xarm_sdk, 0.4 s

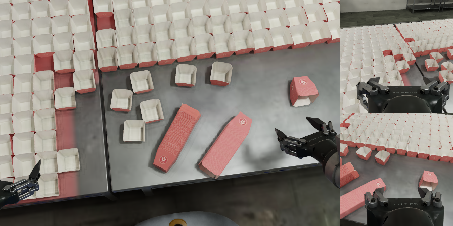R 306 -287 154, 67 13 -73, 21 -98 2, 79. L 305 335 197, 79 -23 -56, -27 -96 2, 102. Camera 98 30 1031, 30 -4 -95, -14 -99 0
right.set_servo_cartesian([306.1, -287.2, 154.3, 178.8, -42.8, 13.2])
right.set_gripper_position(658)
left.set_servo_cartesian([304.7, 334.7, 196.6, 177.6, -55.6, -13.6])
left.set_gripper_position(850)

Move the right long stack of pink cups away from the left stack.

right.set_servo_cartesian([304.8, -224.7, 123.8, 179.2, -33.5, 14.9])
right.set_gripper_position(654)
